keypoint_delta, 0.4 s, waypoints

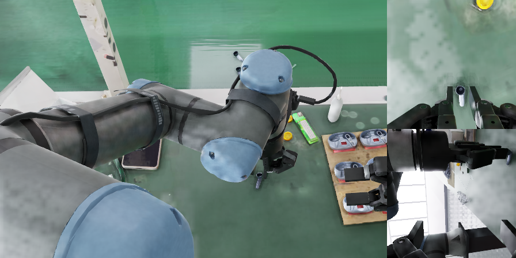R 186 728 339, -98 20 6, 20 98 -2, 87. L 59 847 441, 0 100 0, 93 0 -37, 21. Camera 879, -7 84 54, 100 9 0

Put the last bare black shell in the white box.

R500500500499495500501504500 L500516500500501499500501499
